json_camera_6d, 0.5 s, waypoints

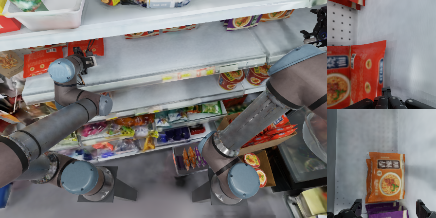R 666 -409 834, -18 -71 68, 5 68 73, 88. L -392 -248 889, -15 -39 91, 13 90 41, 0. Camera 678, -2 -48 -87
{"right": {"position": [0.666, -0.409, 0.834], "rotation": [0.983, -0.167, 0.082, 0.054, 0.680, 0.732], "gripper": 0.088}, "left": {"position": [-0.392, -0.248, 0.889], "rotation": [0.981, -0.176, 0.081, 0.128, 0.902, 0.412], "gripper": 0.000}}

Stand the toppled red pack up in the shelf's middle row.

{"right": {"position": [0.666, -0.410, 0.835], "rotation": [0.983, -0.167, 0.082, 0.054, 0.679, 0.732], "gripper": 0.088}, "left": {"position": [-0.393, -0.264, 0.866], "rotation": [0.981, -0.175, 0.081, 0.078, 0.743, 0.665], "gripper": 0.015}}
